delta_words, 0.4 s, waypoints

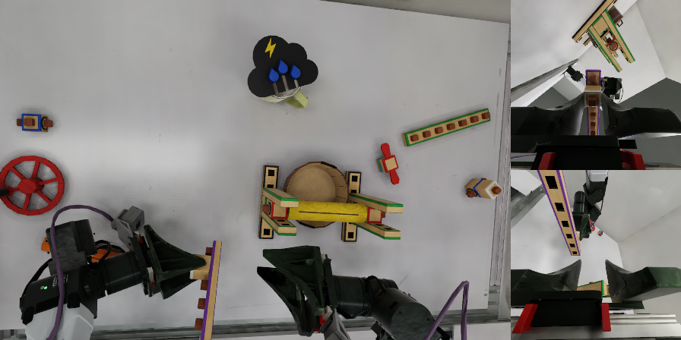R 106 504 -186, -99 9 11, 2 -66 75, 51. L -12 575 -198, 93 32 20, 7 -65 76, 31. Camera 702, 16 98 -6, 99 -16 0

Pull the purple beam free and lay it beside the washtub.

R left 10 down 54 near 33 tipnear 2 close 1 L left 2 down 4 tipnear 1 ccw 1 tipright 1 close 11
